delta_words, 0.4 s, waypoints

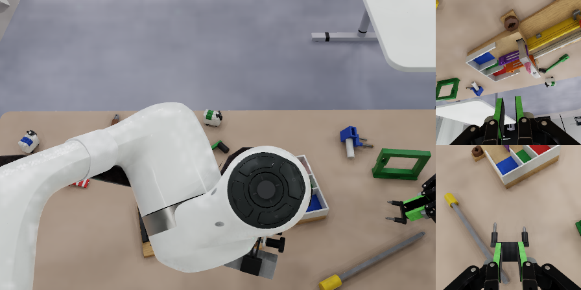R 404 767 434, -71 70 -1, 20 21 96, 25. L 85 611 384, 11 84 53, -98 0 21, 20. Camera 836, 0 79 62, 100 0 0

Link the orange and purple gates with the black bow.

R left 30 up 20 away 10 tipnear 31 cw 9 tipright 3 close 25 L down 1 tipaway 0 close 1
